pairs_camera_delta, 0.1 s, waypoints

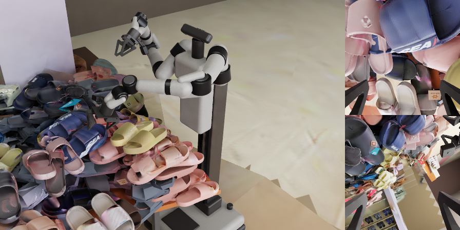R -251 -290 1868, -57 81 -12, 40 15 -90, 89. L -320 53 1696, -43 74 52, 77 1 64, 89. Base. Camera 1382, 0 -83 -56

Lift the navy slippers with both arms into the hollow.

R: position x=-8 y=+2 z=+1 rotation rx=-0.1 ry=+0.1 rz=-0.3 | L: position x=+0 y=+1 z=+0 rotation rx=-0.2 ry=+0.4 rz=+0.3 grip=+1 | base forward=+0 left=+0 turn_left=+0.0
